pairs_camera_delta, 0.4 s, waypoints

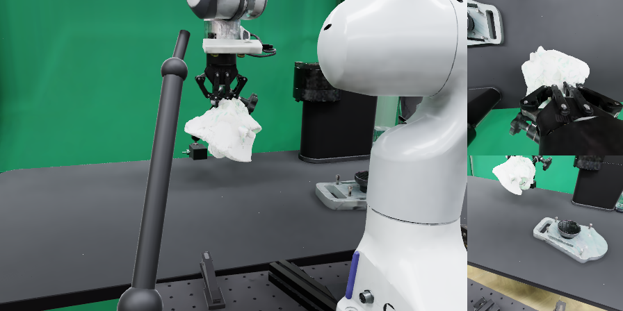R -33 -118 1081, -2 96 28, -98 4 -21, 15. Camera 380, 2 -96 -27

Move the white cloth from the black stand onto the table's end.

position x=-4 y=-70 z=-34 rotation rx=-0.4 ry=-0.5 rz=-0.2 grip=-15
